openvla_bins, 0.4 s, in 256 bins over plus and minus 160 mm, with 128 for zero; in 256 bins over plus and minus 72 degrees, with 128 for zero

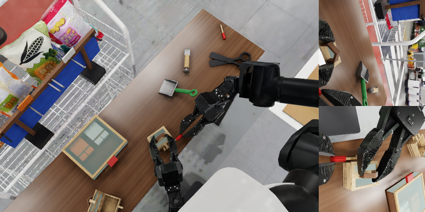R 86 97 1042, -57 65 50, -59 -75 29, 11. L 4 110 1022, -19 -72 66, 98 -19 7, 36. Camera 1054, 0 -38 -93

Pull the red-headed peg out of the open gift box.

138 121 131 128 128 128 0 128 128 128 128 128 128 0
